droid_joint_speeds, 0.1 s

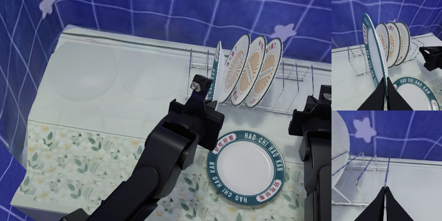R joints -15 7 1 -77 -3 1 23, 569 -249 86, 93 -2 -37, 0 -100 6, 2. L joints 15 -3 -37 102 13 18 -48, 467 -20 184, 80 -40 -44, -38 -92 13, 3. Camera 110 19 811, 47 7 -88, 15 -99 0

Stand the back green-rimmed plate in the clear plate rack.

[0.00, 0.00, 0.00, 0.00, 0.00, 0.00, 0.00, 1.00, 0.24, 0.04, 0.09, -0.56, 0.21, -0.19, 0.33, 1.00]
